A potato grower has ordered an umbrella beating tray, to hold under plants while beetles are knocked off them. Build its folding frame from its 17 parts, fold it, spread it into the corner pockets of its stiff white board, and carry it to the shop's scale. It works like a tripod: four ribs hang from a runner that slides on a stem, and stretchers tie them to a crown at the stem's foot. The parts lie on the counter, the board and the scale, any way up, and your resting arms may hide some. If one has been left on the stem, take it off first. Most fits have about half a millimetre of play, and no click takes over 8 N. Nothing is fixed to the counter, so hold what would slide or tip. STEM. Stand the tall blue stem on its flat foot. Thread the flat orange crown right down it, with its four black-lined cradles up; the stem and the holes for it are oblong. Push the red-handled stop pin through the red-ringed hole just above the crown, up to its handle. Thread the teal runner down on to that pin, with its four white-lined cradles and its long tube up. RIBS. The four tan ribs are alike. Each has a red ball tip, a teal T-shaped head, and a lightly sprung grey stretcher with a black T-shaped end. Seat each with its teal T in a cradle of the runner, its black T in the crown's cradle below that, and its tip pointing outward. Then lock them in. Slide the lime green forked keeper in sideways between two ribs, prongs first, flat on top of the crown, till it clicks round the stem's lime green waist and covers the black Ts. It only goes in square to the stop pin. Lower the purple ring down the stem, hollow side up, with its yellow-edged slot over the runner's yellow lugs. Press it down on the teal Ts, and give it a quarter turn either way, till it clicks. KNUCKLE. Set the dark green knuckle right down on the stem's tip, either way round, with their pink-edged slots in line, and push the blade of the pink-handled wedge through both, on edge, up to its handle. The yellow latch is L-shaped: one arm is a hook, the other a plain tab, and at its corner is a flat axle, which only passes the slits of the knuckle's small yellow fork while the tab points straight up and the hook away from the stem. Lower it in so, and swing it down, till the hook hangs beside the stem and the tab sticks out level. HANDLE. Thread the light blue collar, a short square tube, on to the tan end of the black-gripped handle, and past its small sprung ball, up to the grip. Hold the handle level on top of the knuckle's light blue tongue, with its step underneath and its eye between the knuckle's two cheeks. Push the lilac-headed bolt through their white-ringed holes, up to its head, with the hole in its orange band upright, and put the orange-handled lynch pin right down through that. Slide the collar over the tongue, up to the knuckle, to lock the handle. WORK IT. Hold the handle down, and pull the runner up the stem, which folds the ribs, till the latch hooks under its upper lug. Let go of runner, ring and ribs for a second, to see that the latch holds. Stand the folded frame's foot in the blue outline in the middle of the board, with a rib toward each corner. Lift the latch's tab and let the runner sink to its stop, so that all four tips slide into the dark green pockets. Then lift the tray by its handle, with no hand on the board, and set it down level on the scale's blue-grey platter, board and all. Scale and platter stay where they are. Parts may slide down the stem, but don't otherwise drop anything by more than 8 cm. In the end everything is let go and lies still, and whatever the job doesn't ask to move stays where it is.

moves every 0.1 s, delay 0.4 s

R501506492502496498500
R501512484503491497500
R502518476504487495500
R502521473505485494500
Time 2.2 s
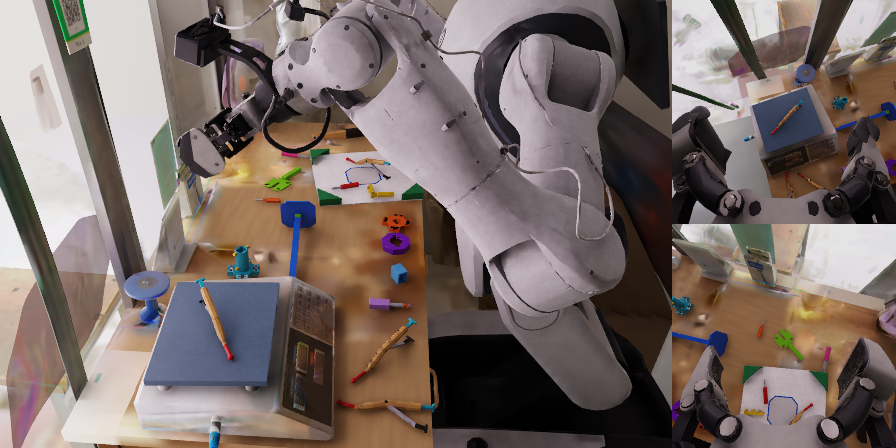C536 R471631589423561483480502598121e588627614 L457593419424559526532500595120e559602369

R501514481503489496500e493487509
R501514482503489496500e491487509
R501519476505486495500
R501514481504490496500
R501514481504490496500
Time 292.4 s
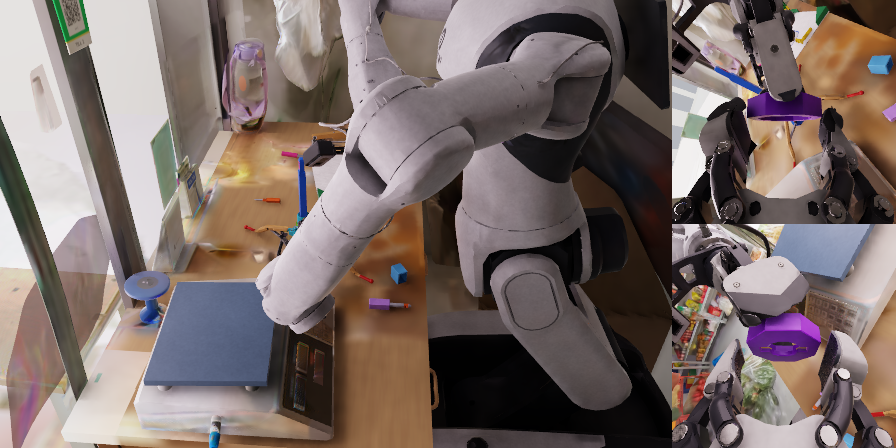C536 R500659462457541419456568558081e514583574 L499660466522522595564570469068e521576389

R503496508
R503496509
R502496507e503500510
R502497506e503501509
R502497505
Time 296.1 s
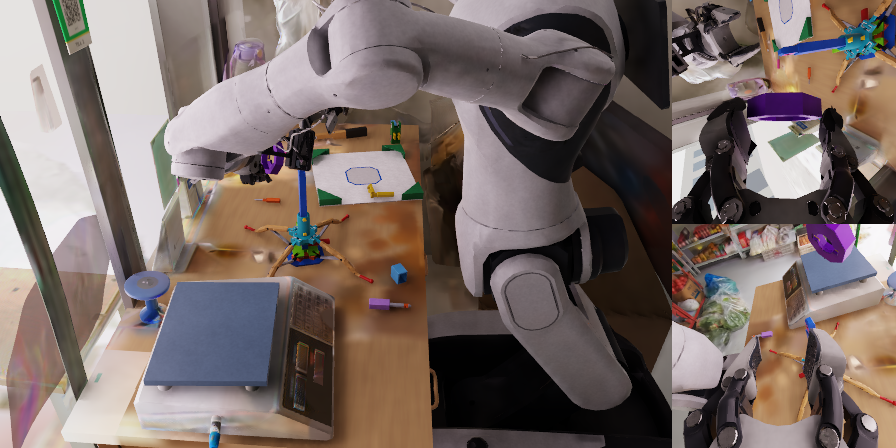C536 R489639519499525403403525508043e539570611 L468635490529552580486585449068e511558411

R492522498500493506500e480513479 L494496517499505510490
R495529491500488511500e473519469 L492498520498507514490
R498525494501491507500 L495496517499506510490
R498510498 L496498516499505510490
R498501500 L496500520498507514490
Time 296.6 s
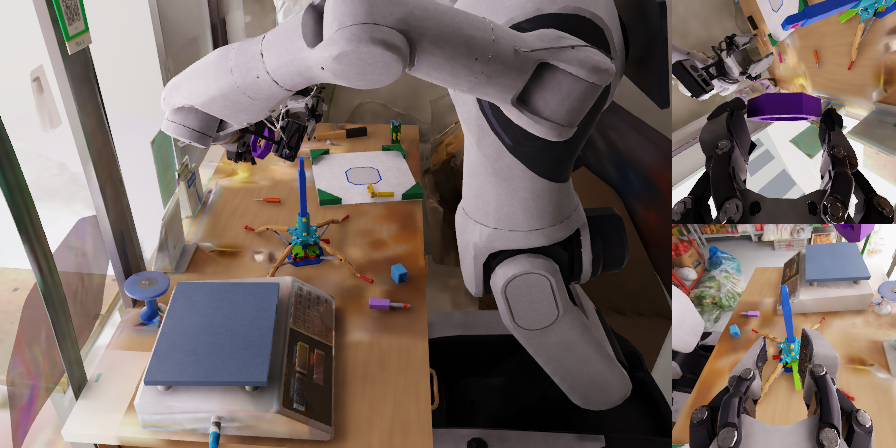C536 R481648527511525404401508491032e532582607 L463633500525560576463578450068e509555420

R500500499 L501500524498509516490
Re495493493 L503501522498509517490
Re494492492 L507503518497509516490
L510504516497509516490
L513505512498509516490
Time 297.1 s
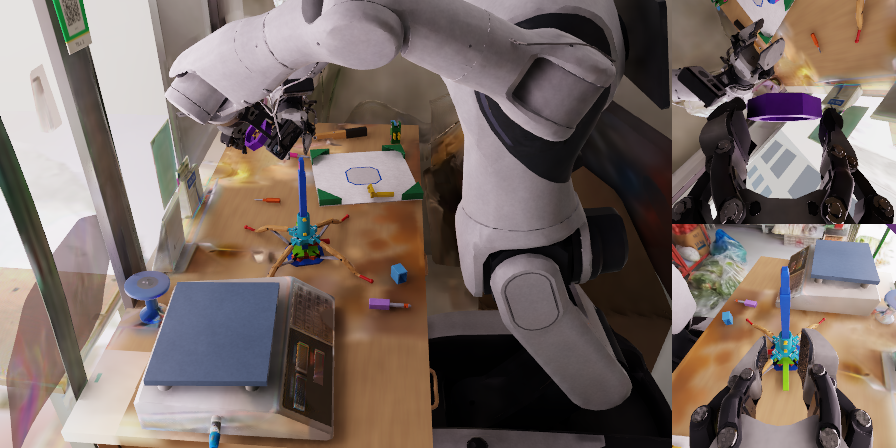C536 R480654525518526405402500481032e526586600 L460633510519568571440565454068e509551428

L516506509498509516490
L519507504497509516490
L522508501497509515490
Re496494493 L524509495497508515490
Re495494493 L524509492498507513490
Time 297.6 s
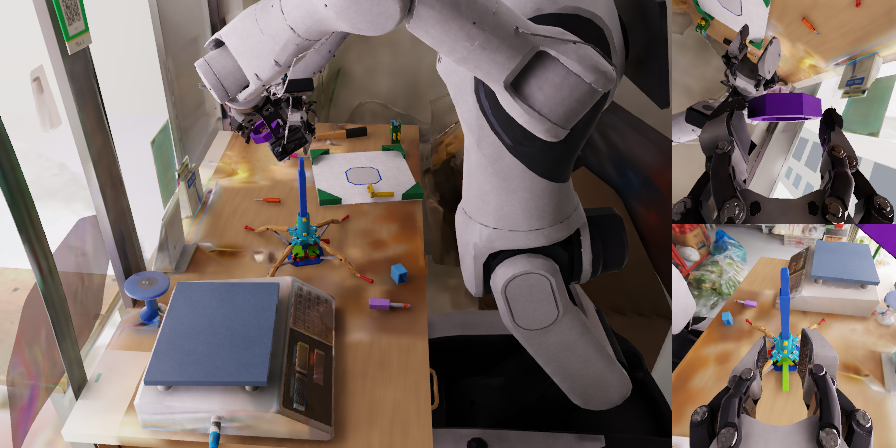C536 R480654525518526405402500481032e525584598 L464635518507575566416540463068e513543435

L519506493499505508490
L513505492499503506490
L511504492499503506490
L511504492499503505490
L508503494500502504490
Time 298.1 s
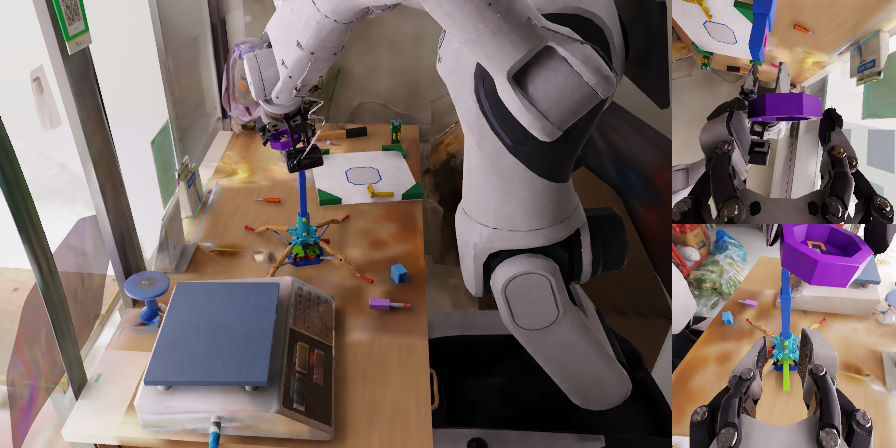C536 R480654525518526405402500481032e524583597 L474639517496578562404514475067e518535437

L506502495500501503490
L505502496500501502490
L504501496500501502490
L504501496500501502490
Re497496495 L504501496500501503490
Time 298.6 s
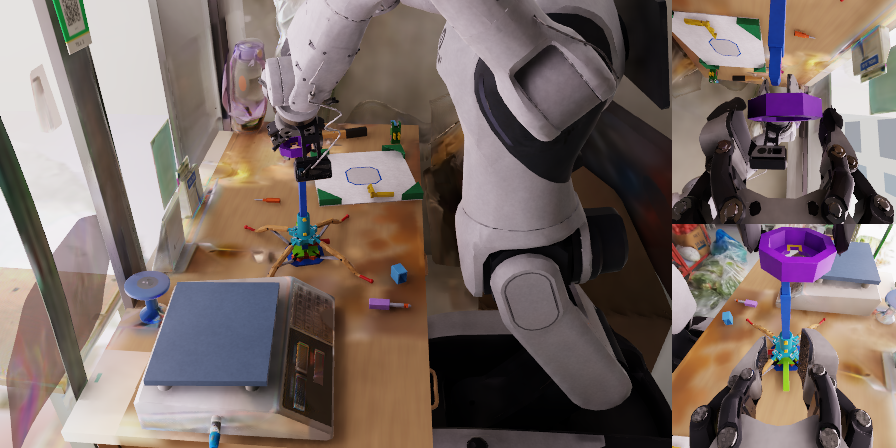C536 R480654525518526405402500481032e524583597 L479642513491579561402505480067e521532435

Re497496495 L503501497
L502500499
hold
hold
hold
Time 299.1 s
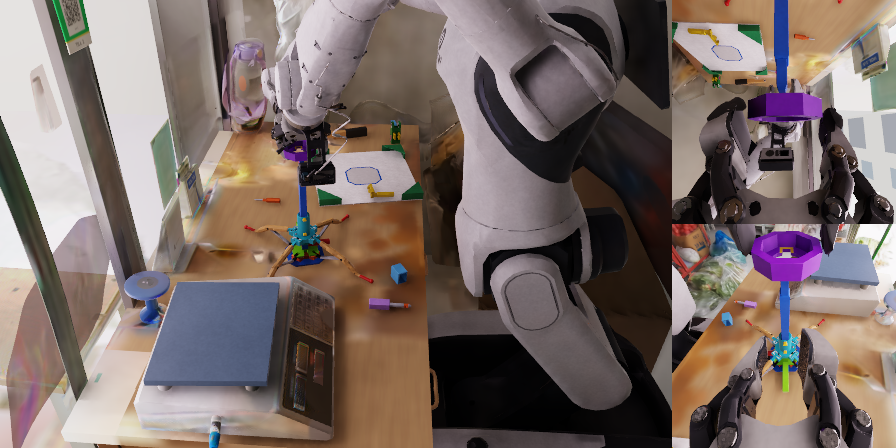C536 R480654525518526405402500481032e523582596 L482643511489578561402500483067e521531434

L500503500
L500506500
L501513500
L501518500
L501524499
L501529499
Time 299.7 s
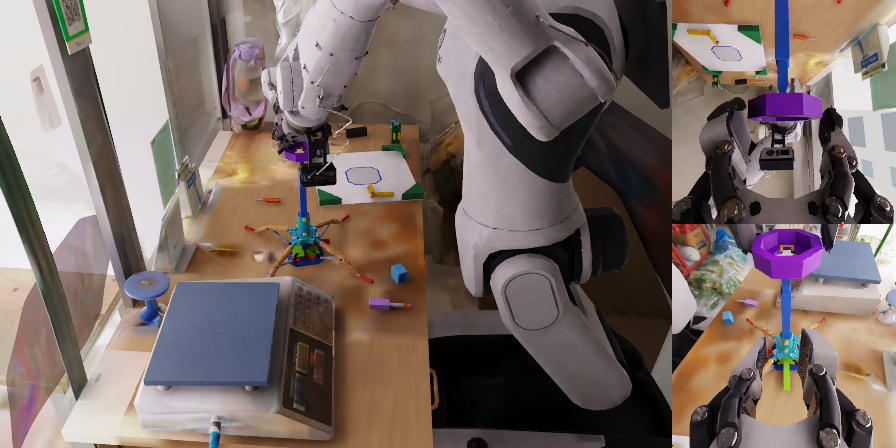C536 R480655525518526405402500481032e523582595 L482643511489578561402500482067e521531434

L501534500
L501537500e486523516
L501526500e492514515
L501525499
L499526500
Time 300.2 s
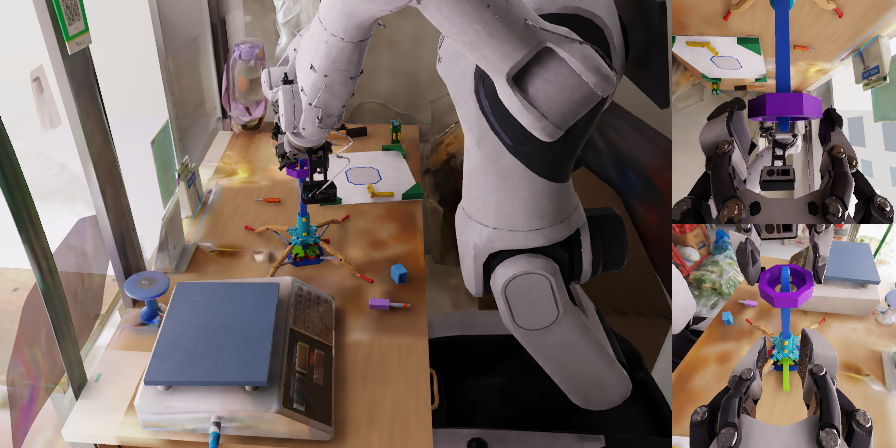C536 R480654525518526405402500481032e523582595 L482654511489578561402499482067e516538437

L502528499
L501516499
L500513500e498507511
L499513501e498507513
L501514499
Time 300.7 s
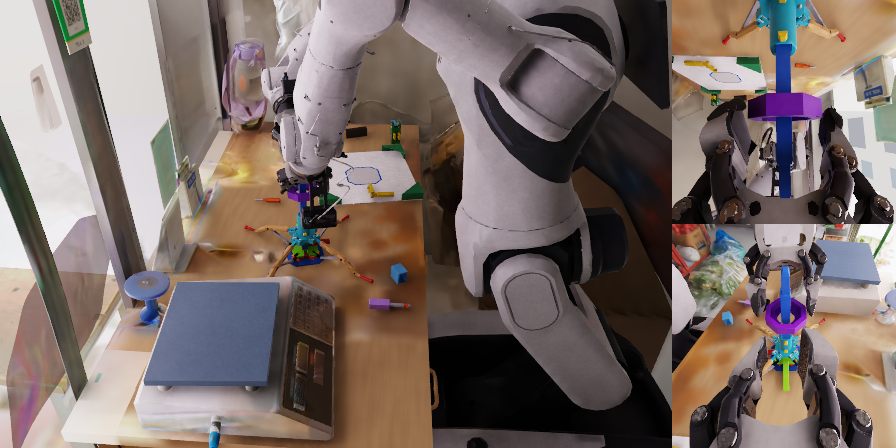C536 R480654525518526405402500481032e523582595 L482668511489578561402500482067e511547442

L501511499
L500509500
L500508501
L500508500e500504509
L501508500e500504510
